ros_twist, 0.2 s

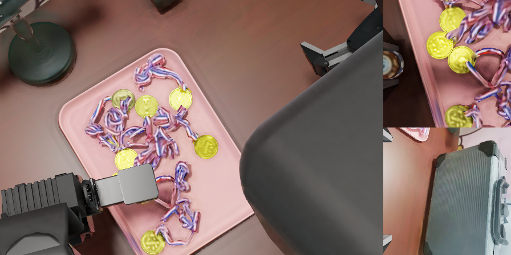R 260 -224 148, 80 15 -58, 17 -99 -1, 107. L 262 212 25, 0 0 -100, -93 38 0, 38. Camera 132 101 946, 14 -11 -98, -60 -80 0

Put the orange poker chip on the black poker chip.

right_twist: {linear: {x: 0.000, y: 0.000, z: 0.000}, angular: {x: 0.00, y: 0.00, z: 0.00}}
right_gripper: {position: 0.107}
left_twist: {linear: {x: 0.001, y: 0.002, z: -0.003}, angular: {x: 0.00, y: 0.00, z: 0.00}}
left_gripper: {position: 0.053}
